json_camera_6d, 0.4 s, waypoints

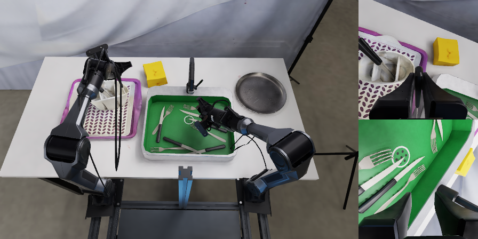R 97 -40 985, -37 -20 91, -57 -73 -39, 32. L -260 -194 896, -4 -17 98, 95 -32 -1, 10. Camera 974, 0 -47 -88
{"right": {"position": [0.097, -0.040, 0.985], "rotation": [-0.737, 0.658, -0.155, -0.566, -0.726, -0.390], "gripper": 0.032}, "left": {"position": [-0.260, -0.194, 0.896], "rotation": [-0.320, -0.931, -0.176, 0.946, -0.323, -0.013], "gripper": 0.010}}

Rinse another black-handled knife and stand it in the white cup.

{"right": {"position": [0.127, -0.029, 0.996], "rotation": [-0.906, 0.386, -0.175, -0.363, -0.920, -0.148], "gripper": 0.033}, "left": {"position": [-0.330, -0.221, 0.888], "rotation": [-0.473, -0.803, -0.362, 0.855, -0.518, 0.031], "gripper": 0.000}}
